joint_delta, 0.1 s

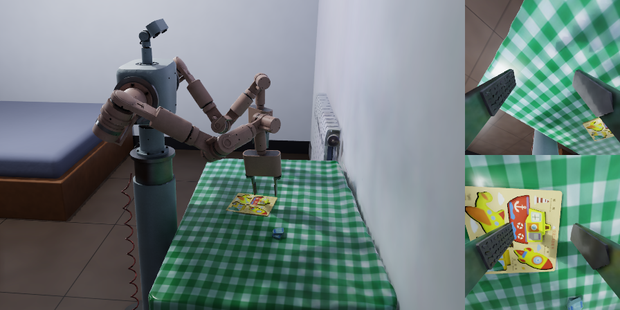R joints -33 105 43 -52 33 92 -32, 470 6 57, 11 13 -99, 98 -19 8, 81. L joints -128 -106 85 -104 26 139 -29, 426 427 126, 2 2 -100, 68 -73 0, 82. Camera 518 -1776 869, -10 93 -34, 99 10 0

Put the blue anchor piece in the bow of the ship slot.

R516497484503523498509501 L500500500500500500500499
